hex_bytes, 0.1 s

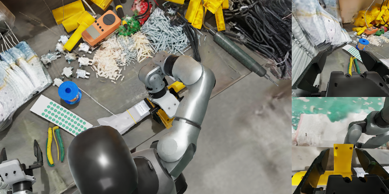R 77 992 179, 37 77 -52, -82 1 -57, 66. L -347 902 74, -24 29 92, 97 1 25, 82. Camera 1048, 0 97 24, 100 0 0

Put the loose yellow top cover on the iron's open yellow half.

85D80077E7FD7E37FE2C8800800800800800800000
